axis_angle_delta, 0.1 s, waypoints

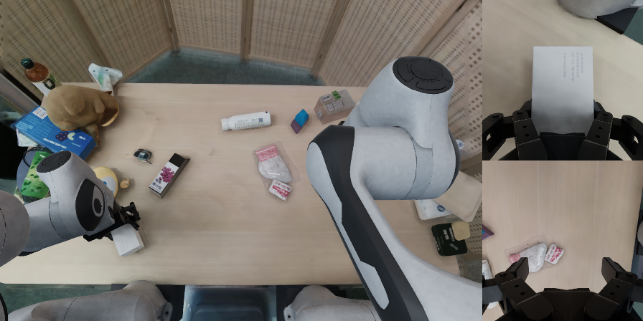R 327 -241 298, -1 -2 -100, -100 -5 1, 85. L 204 311 46, -30 -15 -94, -50 87 2, 56. Camera 104 -18 903, 36 -1 -93, 3 -100 2

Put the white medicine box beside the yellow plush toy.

left position: 0.4 0.1 -1.1; rotation: -0.71 -0.36 -0.60 1.6; gripper: 1.6
